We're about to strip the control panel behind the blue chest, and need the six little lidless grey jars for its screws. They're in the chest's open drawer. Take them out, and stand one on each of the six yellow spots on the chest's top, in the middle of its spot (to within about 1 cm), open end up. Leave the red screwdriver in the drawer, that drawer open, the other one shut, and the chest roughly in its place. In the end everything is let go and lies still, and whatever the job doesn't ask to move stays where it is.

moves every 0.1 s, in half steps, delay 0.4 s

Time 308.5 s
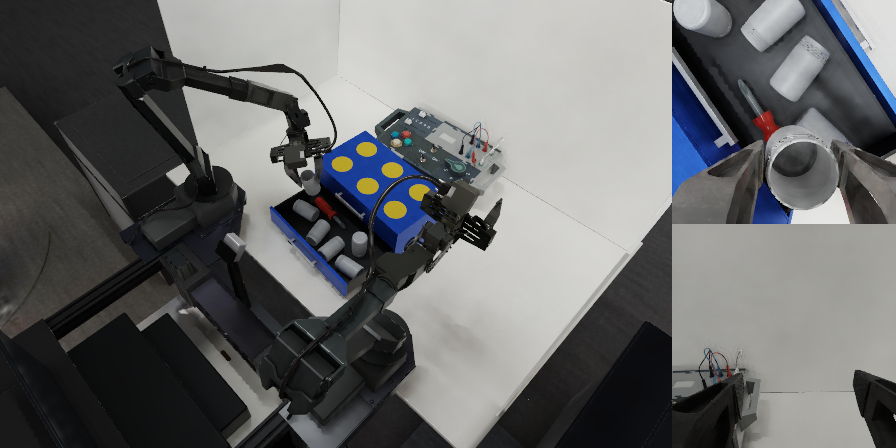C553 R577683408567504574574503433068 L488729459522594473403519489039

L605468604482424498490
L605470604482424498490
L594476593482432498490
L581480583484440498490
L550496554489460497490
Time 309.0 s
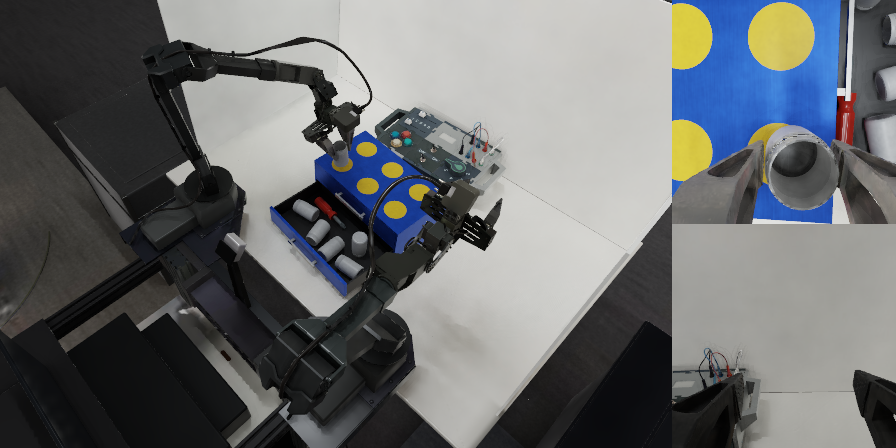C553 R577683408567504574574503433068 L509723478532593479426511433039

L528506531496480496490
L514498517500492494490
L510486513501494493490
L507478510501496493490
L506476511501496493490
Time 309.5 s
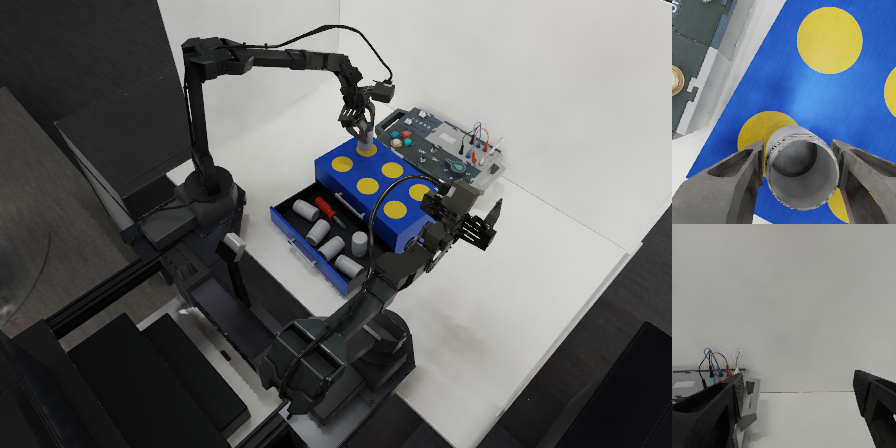C553 R577683408567504574574503433068 L525725493536592483462497408039

L504478510501498496490
L504478510503498494490
L504476510503498494490
L504476510503498494490
L504476510503498494490
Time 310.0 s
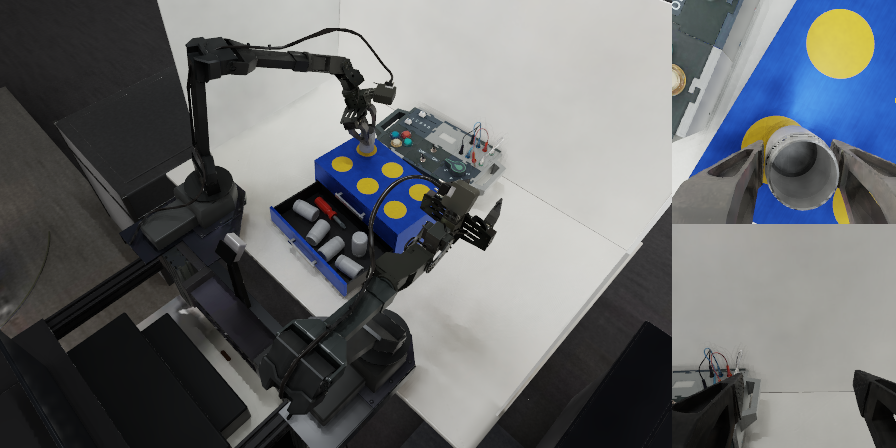C553 R577683408567504574574503433068 L526726493537591483464497407039

L504474510503498494490
L506474509503498494490
L506474511503498494490
L506476511503498494490
L507474510503498492490
L507474510503498492490
L507474510501498493490
L503474511503498494490
L504476510503498494490
L506474511504498493490
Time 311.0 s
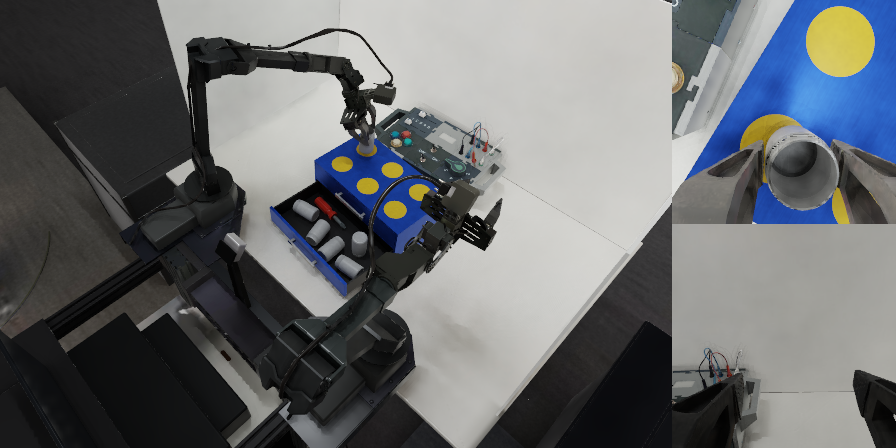C553 R577683408567504574574503433068 L526727493536592483464496407039

L504476510503498494490
L506474511503498494490
L504476510503498494490
L504476510503498494490
L506476511503498494490
L506476511503498494490
L507472521503498492490
L508470531503498492490
L508478531503498492490
L507486521504498493490
L507488513504500493490
L506492511504500493490
L504490510503500494490
L500494506
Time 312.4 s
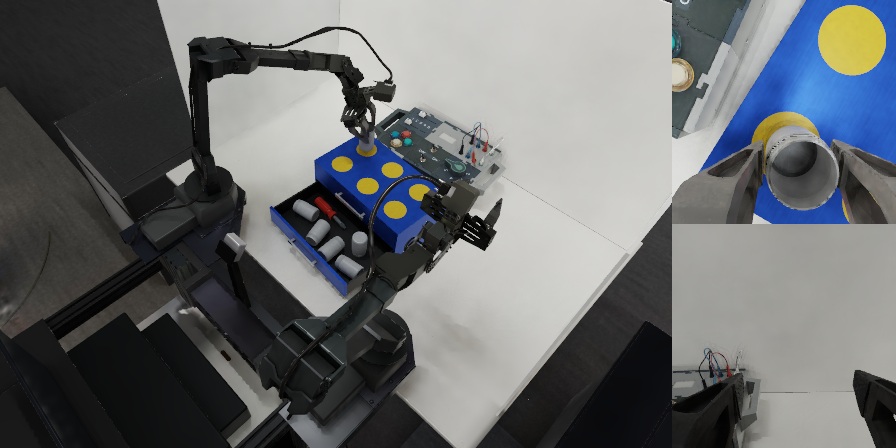C553 R577683408567504574574503433068 L526727496537591483465496406039

L500490506501500496528
L499488504501498496528
L500486506501498496524
L500482506501500496506
L500482506
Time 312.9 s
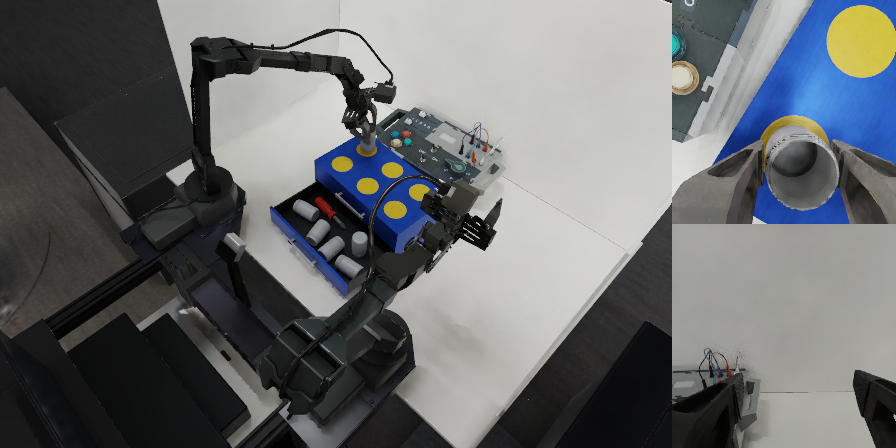C553 R577683408567504574574503433068 L527729497538591483465498406040

L500484506
L501482507
L501458507504498490500
L501434507507496487500
L499414493524514487500
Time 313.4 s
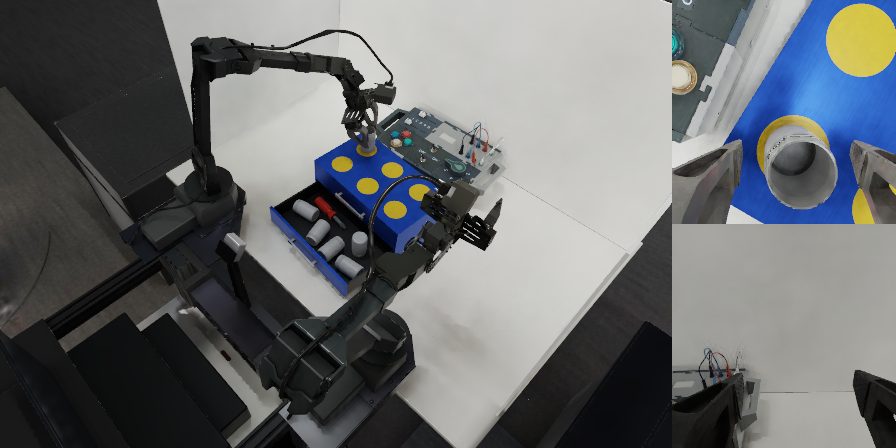C553 R577683408567504574574503433068 L527729497537591483465497406065

L497406480540532489500
L496424445548554495500
L492448418549566502500
L491476400548572509500
L485496394545574512500
L485510391544574513500
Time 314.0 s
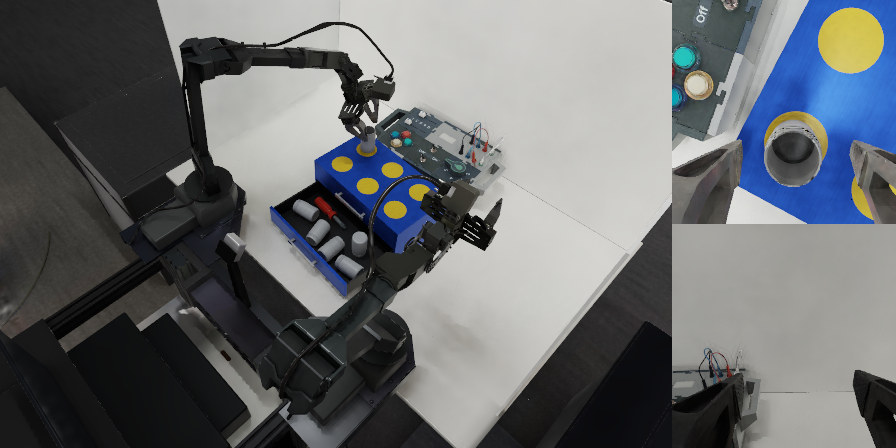C553 R577683408567504574574503433068 L526721495539592491454511412065

L485518388542574514500
L487526390539576514500
L488532388538578516500
L487538395538576516500
L487536398539574514500
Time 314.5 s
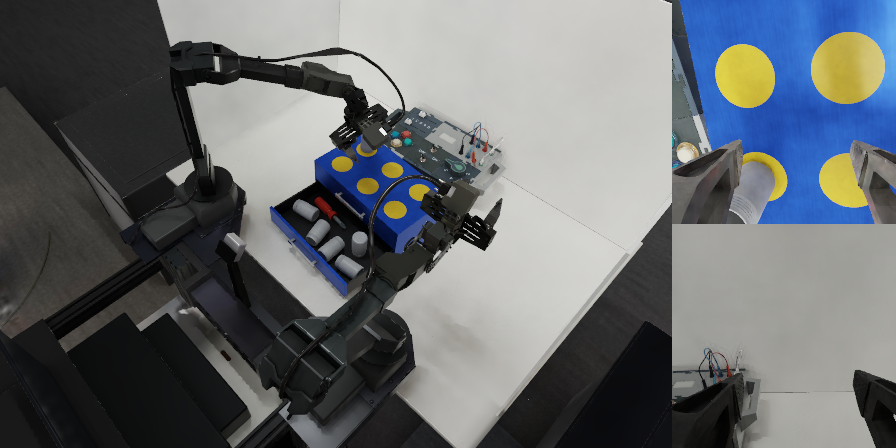C553 R577683408567504574574503433068 L524722472527596504414526457065

L488536399540576512500
L488538402541576510500
L494534417538568507500
L495532429535562507500
L499530462524540504500
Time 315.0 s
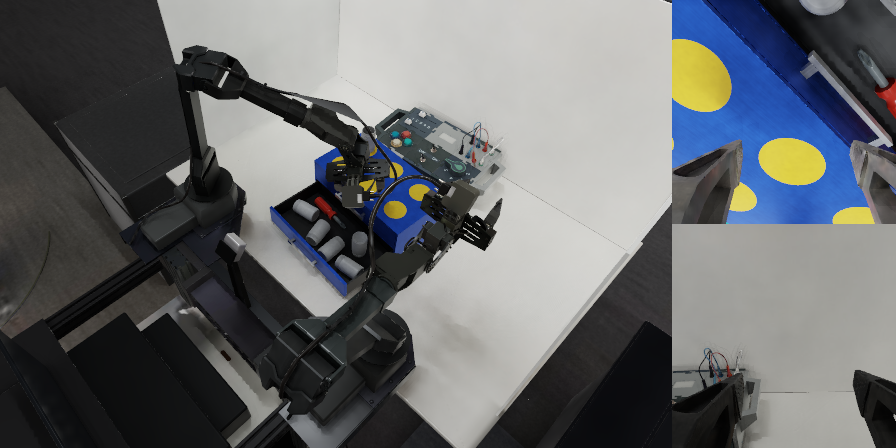C553 R577683408567504574574503433068 L521732448521596519404518520065

L502532484514522503500
L503516500507508499500
L501500504
L503490503
L501488501
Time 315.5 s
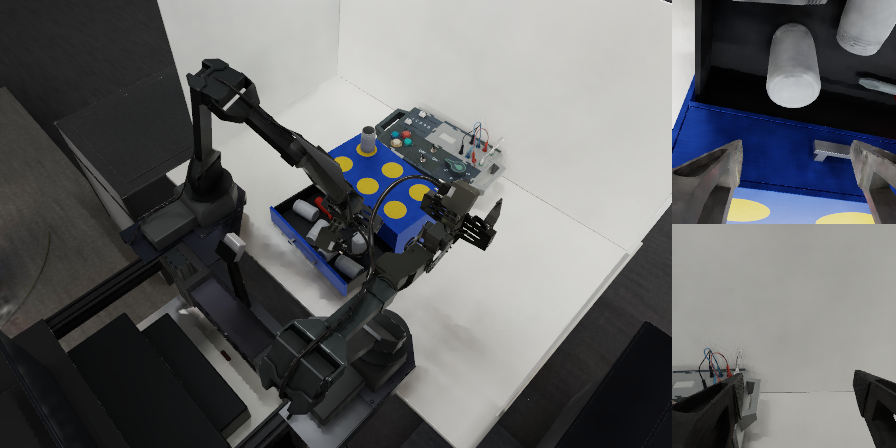C553 R577683408567504574574503433068 L519742432525591531422500562065

L503488500
L503488500
L503488500
L501486501
L501486501
L501486499
L503486500
L503486500
L501488501
L501488499
L501486499
L501488501
L501488499
L501488499
L501488501
L501488501
L501486501
L501488499
L501488501
L503486500
L501488501
L501506501
L503524500
L500548500
L500564500
L500560500
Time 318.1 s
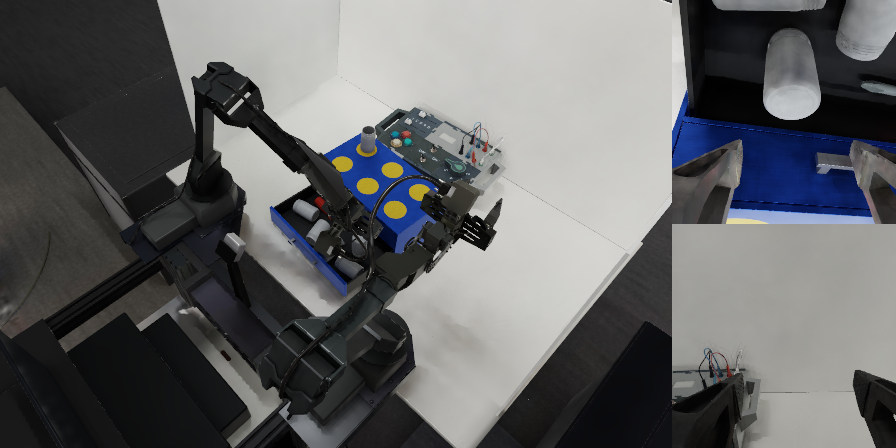C553 R577683408567504574574503433068 L519745432526591533423498564065

L500550503
L499534504
L497526503
L500512503500500500460
L500504503500500500460
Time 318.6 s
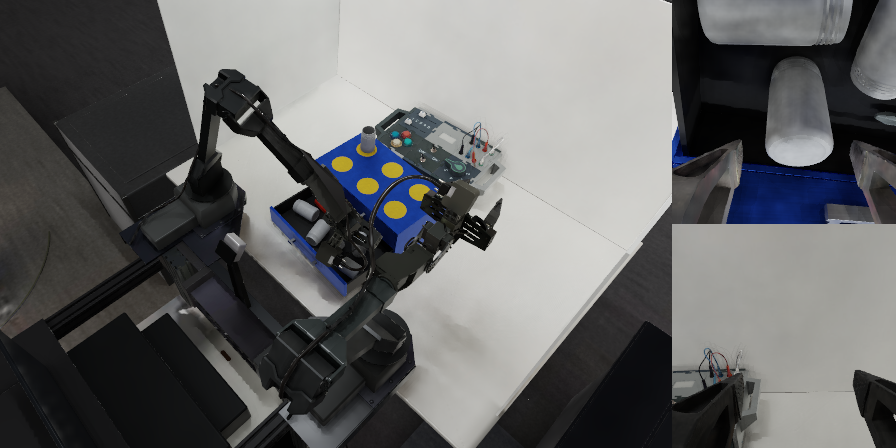C553 R577683408567504574574503433068 L520755432527591533423500564065

L499498504500500500460
L500498503500500500461
L500498503500500500461
L500498503500500500461
L496480501
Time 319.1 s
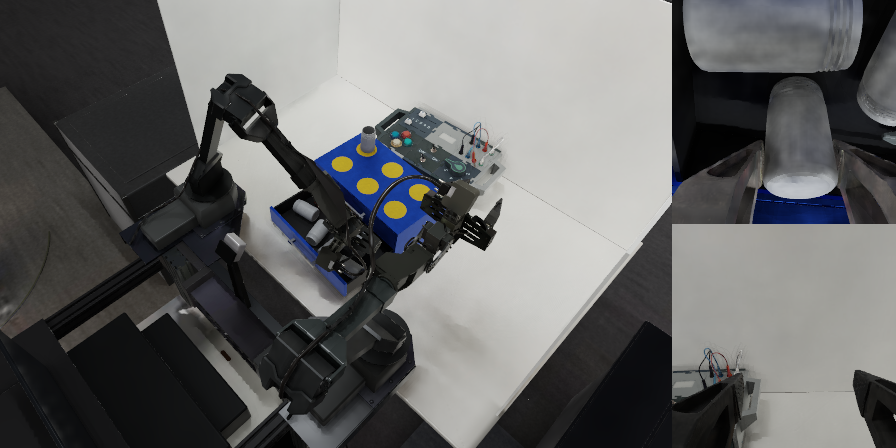C553 R577683408567504574574503433068 L520759432527591533423500564039

L493462496
L492436491483494483490
L492418486465490467490
L493408490448482453490
L494408500438476449490
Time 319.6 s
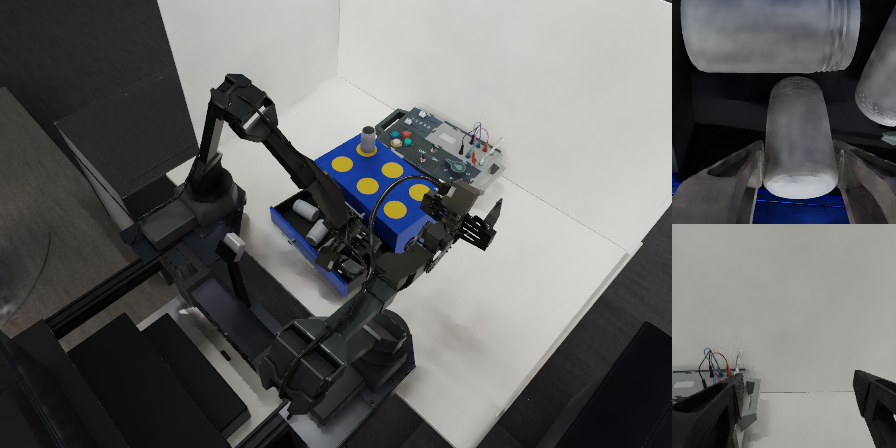C553 R577683408567504574574503433068 L519759432526591533423499564039

R489502508504494504500 L497414514433470449490
R476502515508488509500 L498418518430468451490
R455504531515478516500 L498424524428468456490
R437508542518468519500 L500426528428468458490
R423512550518460527500 L501432533427466463490
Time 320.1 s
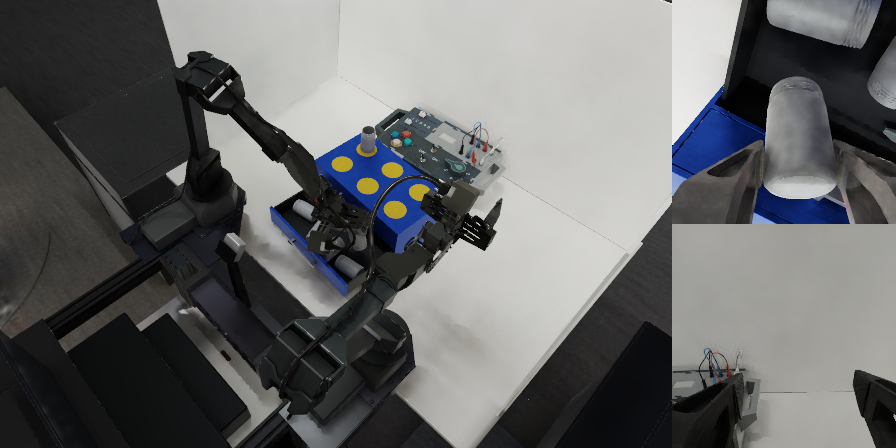C553 R577683408566504575575504433068 L517743430548588509421538548039

R416514554517456531500 L503436537423466464490
R412518556510454535500 L504440541421468468490
R409518556504454538500 L502442545422470470490
R410518557497454540500 L502444548421474471490
R412510559495454541500 L504446550418476474490
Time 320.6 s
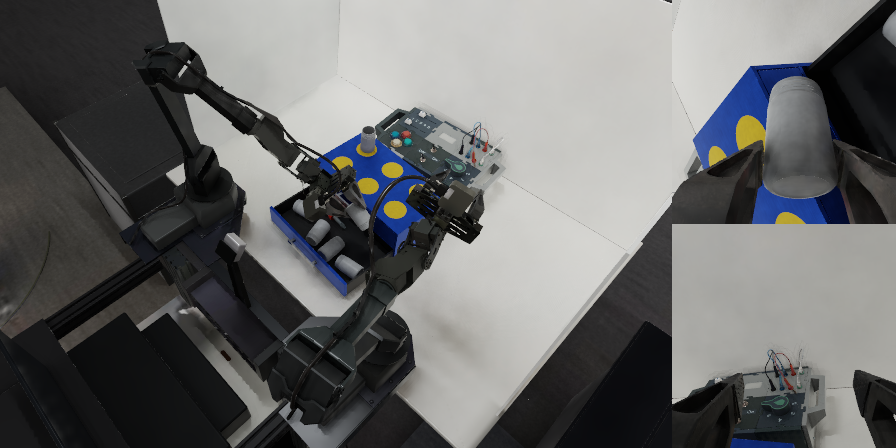C553 R566684415550502586583527451068 L517729434574565481433574495039

R412508559488458542500 L504448552417480475490
R413508557484458541500 L502452554417484478490
R416510560477460539500 L501454552415490480490
R419510563473464541500 L501452555415494480490
R430514560470472535500 L501458550422500481490
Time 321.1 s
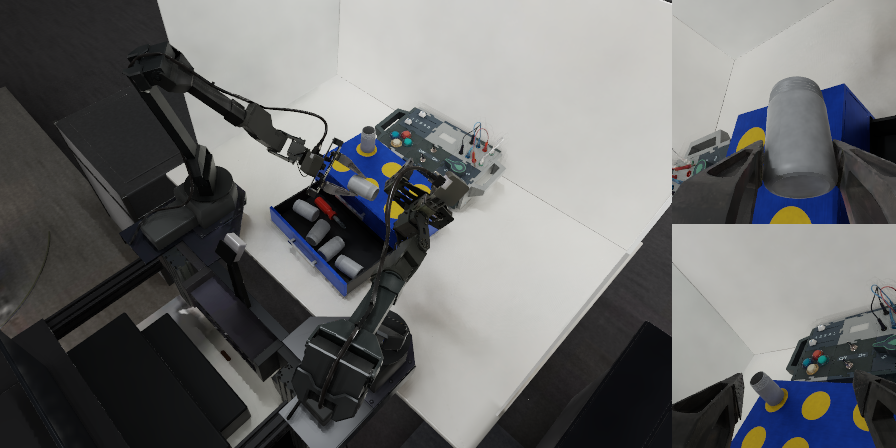C553 R548688427517512598578559479068 L518716444590532469456564437039

R439514557469474528500 L501460547431504481490
R460512553480484514500 L503468537449504483490
R476510549490490504500 L504472530463504486490
R487502532 L504482518480502491490
R496494516 L504488513493500493490
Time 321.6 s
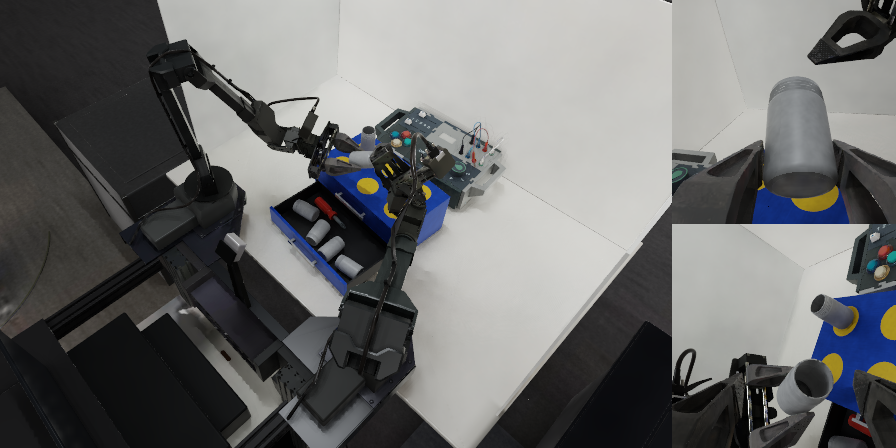C553 R531691441485531594556581483068 L518707454594497465466516407039

R497488506 L504494510
R499488504504500496500 L504496510
R500486503504500496500 L504496510
R497488503504500496500 L504494510
R497488503 L504494510
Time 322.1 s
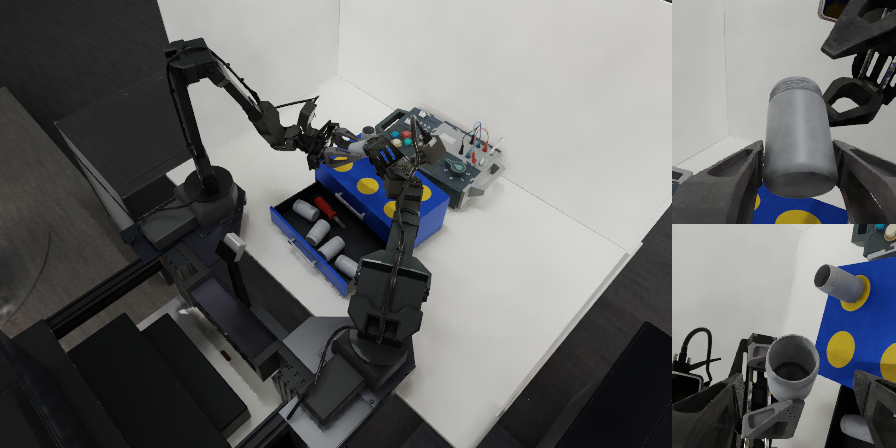C553 R527695448477538590552582479068 L518703457592484464463498407039

R497488503 L506492511
R497486503506498497500 L504492510
R497488500 L504494510
R499490501 L504492510
R500490500 L503494511
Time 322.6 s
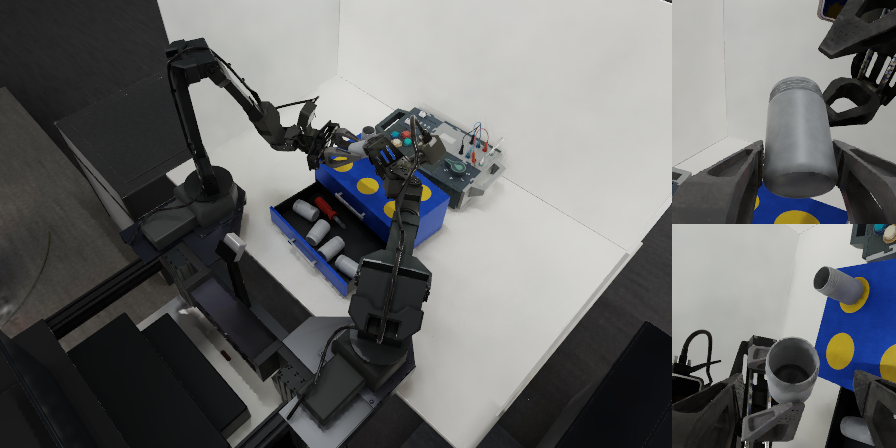C553 R527695448478538590552582478068 L518703457592484464463498407039

R500490500 L504494510
R500492500 L504494510
R500490500 L504496510
R500490500 L504492510
R500490500 L504494510
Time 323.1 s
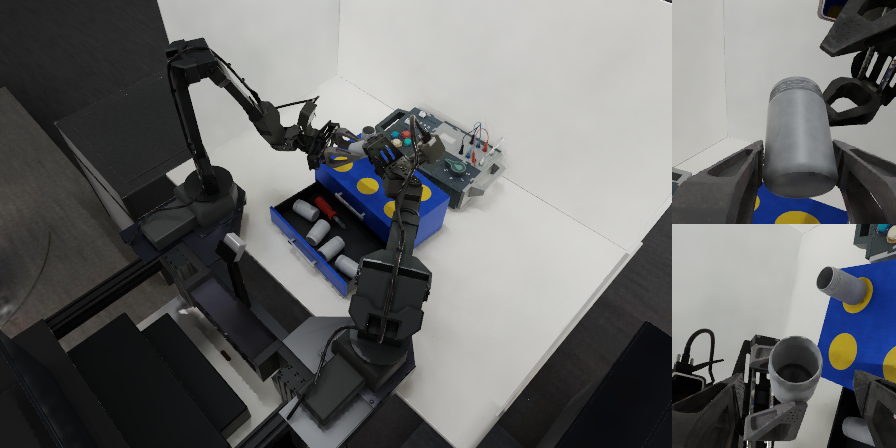C553 R526694448478537590552583479068 L518703457592484464463498407039

R500492500 L503494511
R500492500 L504494510
R500490500 L504494510
R500490500 L504494510
R500492500 L504494510
R500490500 L504494510
R500492500 L504494510
R500492500 L504494510
R494498517 L504494510
R487502532 L504494510
R480504545501498499500 L503494509
R476504549 L504494510
R483500539 L504494510
R486496528 L503494509
R493490515504500499460 L503494509
R496486507504498499460 L504494510
R499486504504500499460 L503494509
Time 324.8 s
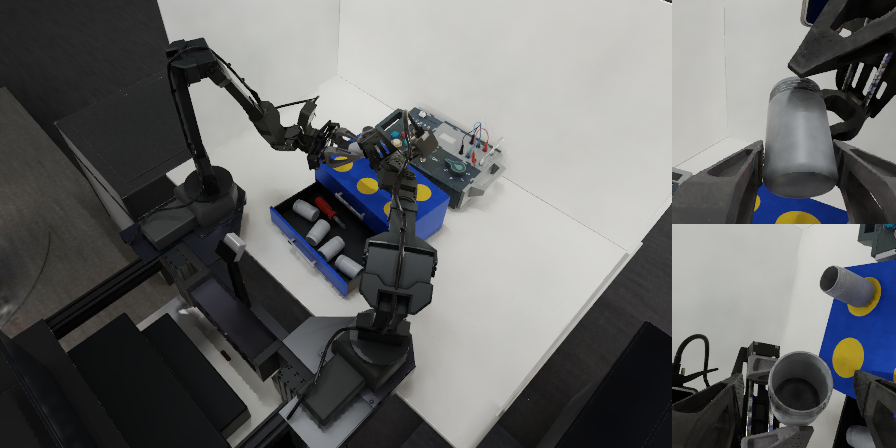C553 R523697456477538590553582479068 L518703457592484464463498407039

R496484501506498497463 L503496509
R496484501506498497463 L503496509
R496484501506498497463 L503496509
R497486500 L504496507501498499521
R497486500 L504496507500498497521
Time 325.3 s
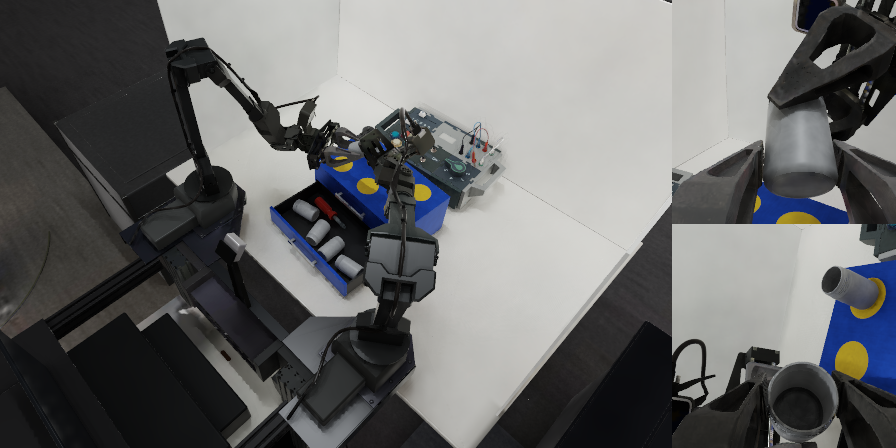C553 R523698458477538589552583478038 L518703457592483464464498407039

R497486500 L504496507501498499518
R499484501 L503496509
R499486501 L503494509
R497484500 L503494506
R499486501 L504492507
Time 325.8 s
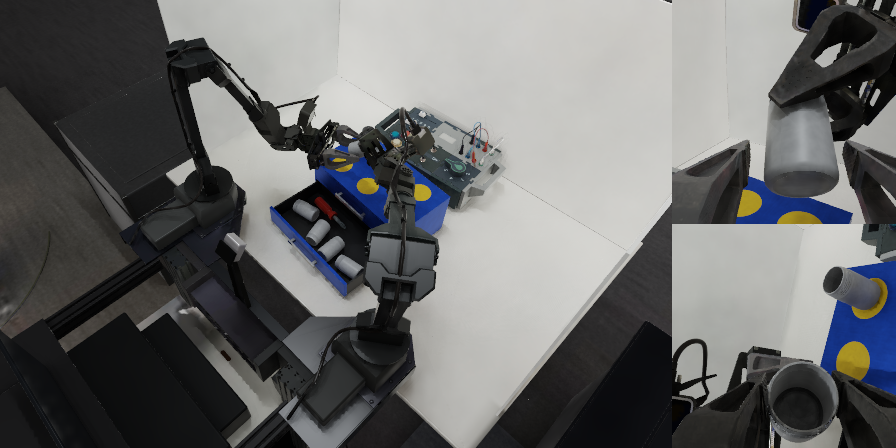C553 R523698458477538590552583479038 L518703457592483465464498407057

R497484500 L483496514
R499486501 L463498522
R516484499504502493490 L437502548504482501500
R531486497504504487490 L422508566506466506500
R544502516499512467490 L424506594514442514500
R555516536496518448490 L433504614521426519500
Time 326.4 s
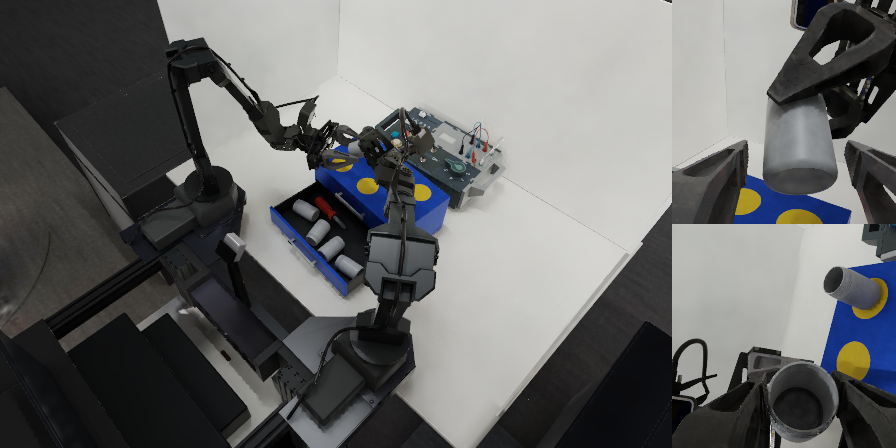C553 R523698458477538590552583479038 L517703458592484464463499407058

R552534558485518431490 L440502635521418524500
R546542567477518428490 L444502648514416526500
R548544571469514423490 L445500655503418528500
R545546568462514428490 L446500657493420530500
R538546558462516442490 L452496645486430525500
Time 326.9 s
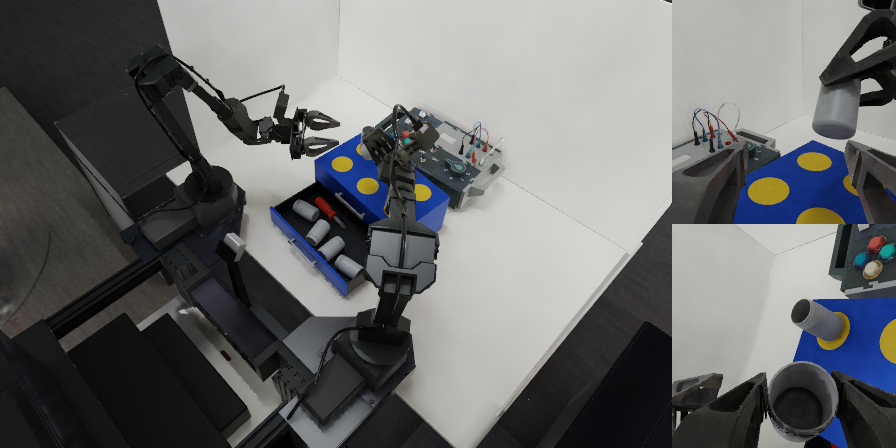C553 R531702462492545589567569471038 L503704476600494497498506400058

R531542548464514449490 L461490631481440518500
R515534530476506467490 L469488603482456513500
R507528516487504482490 L478488580486466508500
R501506507497500491490 L487492549491480506500
R497490506 L496492527496490501500
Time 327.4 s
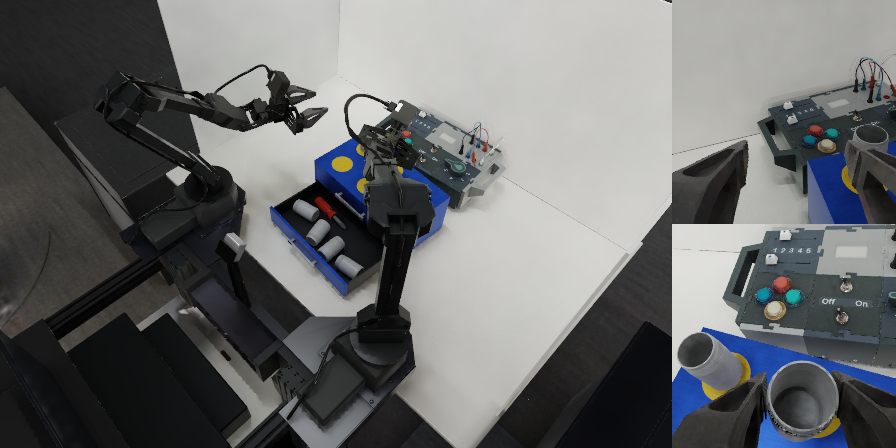C553 R541716476530562573586515451038 L492705507584516551550511414058

R494478506 L498492516
R497474506507500499490 L500490514
R496476504 L501490513
R494474503 L503490511
R496476501 L503492511
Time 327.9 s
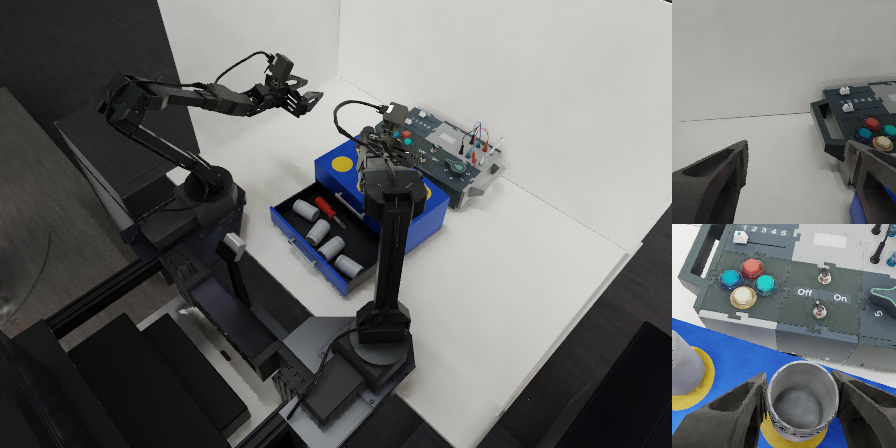C553 R543724479539566565586499449038 L489705518573526563564507424058

R494476503 L501492510
R494478503 L501490510
R494478503 L501490510
R494478503 L501490510
R494476503 L503490509
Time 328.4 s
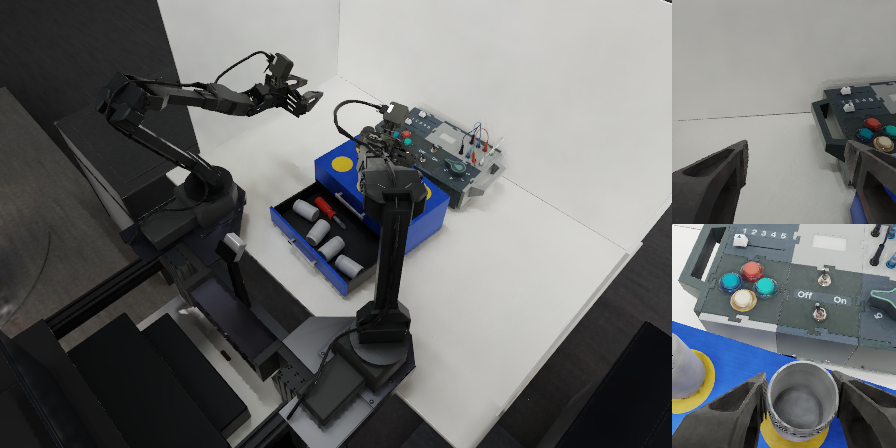C553 R543724479539565565586500448038 L488705518573526564565506424058

R494478503 L501490510
R494478503 L501490510
R494476503 L501492510
R494476503 L503490511
R494480503 L501490510
R494478503 L501488510
R494476503 L501488510
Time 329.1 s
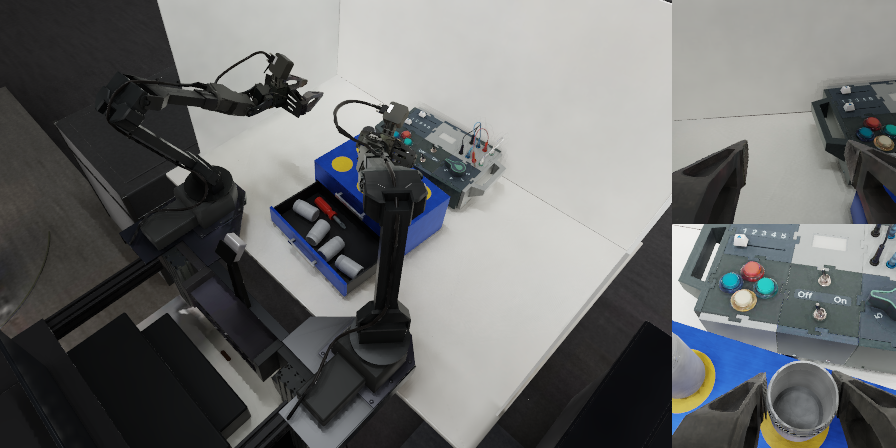C553 R543724479539565565586500448038 L488705518573526564564507424058

R494476503 L503490511
R494476503 L501488510
R497476503 L501490510
R494478503 L501490510
R496478501 L503488511
R496478501 L500492511
R497478503 L503488511
R497478503 L503490511
R500486497503500500490 L501488510
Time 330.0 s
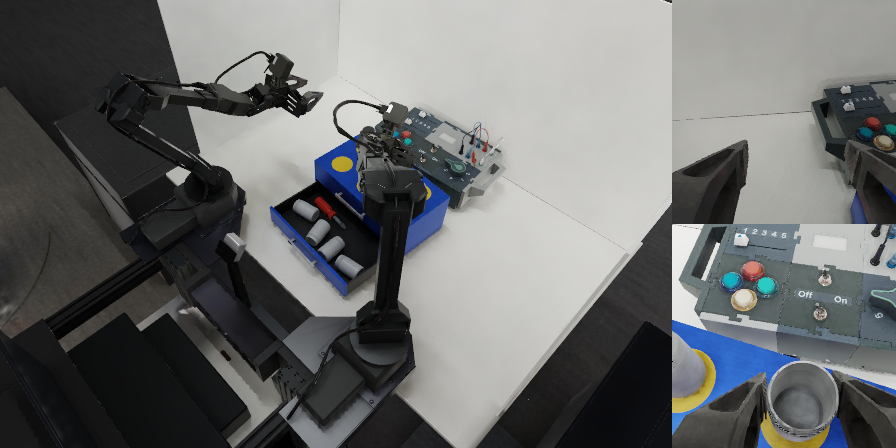C553 R543724479539565565586500448038 L488705518573526564564507424058

R500496492501500501490 L501490510
R499502493 L501490510
R501506493 L501488510
R501508496 L501488510
R500510494 L501488510
R501512496 L501488510
R500514494 L501490510
R500508494500498500529 L501490510
R503506494499498499529 L501488510
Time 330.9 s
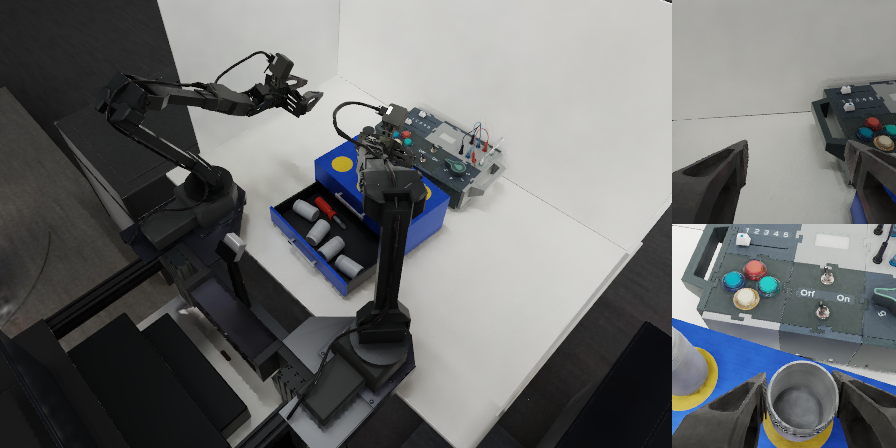C553 R543725479539564566586501448038 L488705518573526564565506424058

R501502496500500500525 L501488510
R503502494497500500506 L501488510
R506504494 L503490511
R504502496 L500488511
R507500496 L501490510
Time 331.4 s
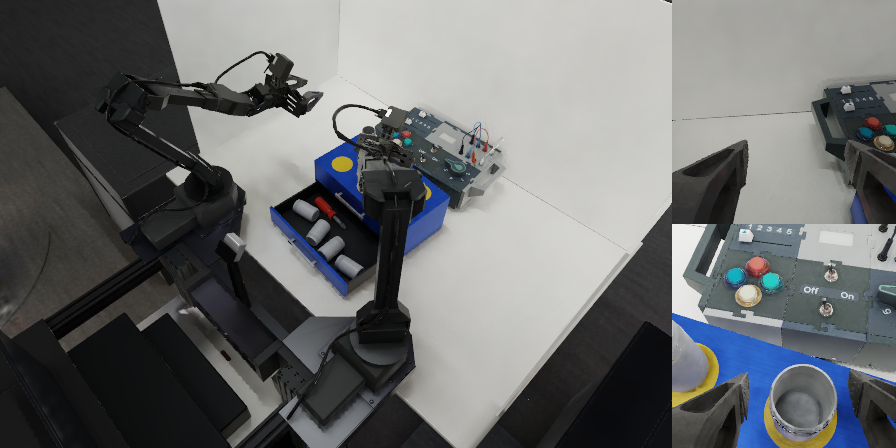C553 R542726479538564567586501449063 L488705518573526564564507424058

R500478489501502499500 L501488510
R496456482 L503490511
R483450460490488490500 L501490510
R469456443479476481500 L501488510
R454482419465464479500 L501490510
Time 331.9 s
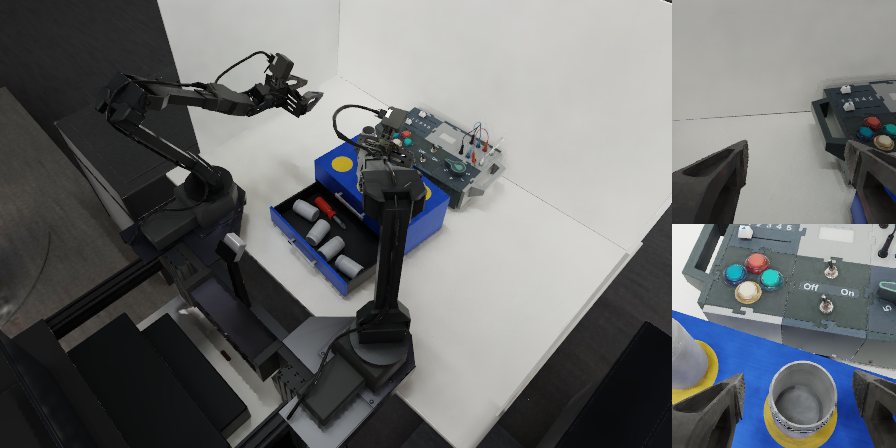C553 R542727478538565566586501449066 L488705518573526564564507424058

R443502402456458478500 L501488510
R437520391448450481485 L501490510
R437530382444446485485 L501488510
R437538379444442491492 L501488510
R434544379443438497500 L501488510
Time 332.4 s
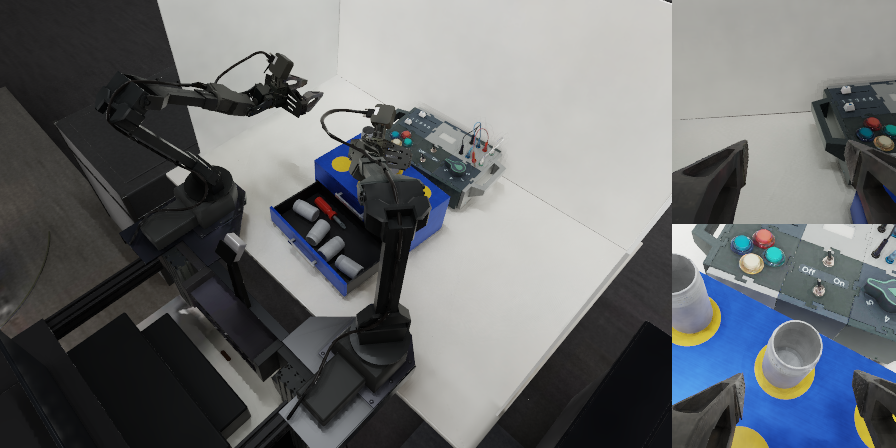C553 R537721468536571561592483465066 L488705518573526564565506424058

R434548382443436502500 L501490513
R437550385443436508500 L501488510
R443556391445436515500 L503488511
R444560395445438521500 L501490510
R453566412447448526500 L503488511
